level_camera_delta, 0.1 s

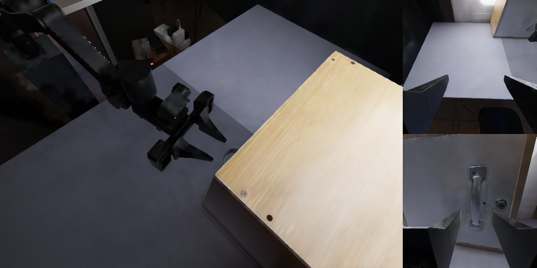R 41 330 143, 83 -3 -56, -56 0 -83, 44. L 38 194 668, 54 67 -51, -68 -1 -74, 86. Camera 458, 4 89 46, 100 -5 0

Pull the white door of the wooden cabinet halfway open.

R517499488500500500495 L500500500
